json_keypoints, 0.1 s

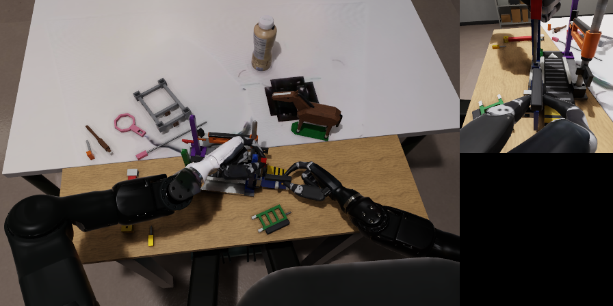R 426 -93 83, 13 93 -33, 99 -14 -2, 12, tips -1 98 169, -1 134 177, -14 100 120, -32 100 120, -50 102 118. L 437 -35 177, -19 -93 -31, 98 -18 -3, 10, tips -1 105 161, -4 136 172, 7 102 116, 26 106 115, 44 111 111. Camera 117 64 872, 44 -3 -90, -8 -100 0
{"right": {"points": [410.9, -204.9, 123.2, 410.6, -90.5, 83.4, 442.2, -95.1, 82.8], "thumb": [-0.5, 97.7, 169.0], "index": [-1.1, 133.7, 177.2], "middle": [-14.3, 100.1, 119.8], "ring": [-32.0, 99.9, 119.6], "little": [-50.3, 102.4, 118.4]}, "left": {"points": [459.1, 76.6, 214.3, 451.7, -37.9, 176.0, 422.0, -32.3, 177.0], "thumb": [-1.0, 105.2, 161.3], "index": [-3.7, 136.4, 172.1], "middle": [7.3, 102.1, 116.0], "ring": [26.2, 106.3, 114.8], "little": [44.2, 110.9, 111.4]}}

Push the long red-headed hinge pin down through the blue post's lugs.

{"right": {"points": [411.1, -204.9, 123.3, 416.7, -91.5, 83.4, 436.5, -94.3, 83.1], "thumb": [-0.6, 97.3, 169.2], "ring": [-32.0, 100.0, 119.4]}, "left": {"points": [459.7, 77.3, 219.2, 448.1, -35.6, 179.1, 428.4, -31.9, 179.5], "index": [-3.7, 136.1, 172.0]}}
